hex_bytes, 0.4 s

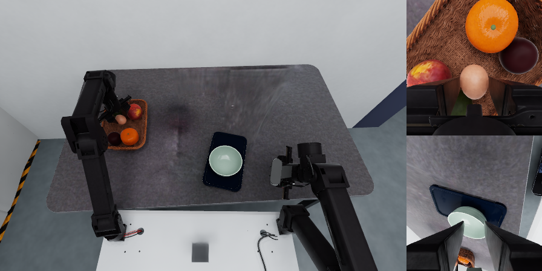R 260 721 287, -33 87 38, -15 35 -93, 29. L -358 786 558, 0 100 0, -64 0 -77, 41. Camera 874, 1 85 52, 100 -1 0

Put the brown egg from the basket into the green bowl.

800800800800800800AA2C646907158618108209B5
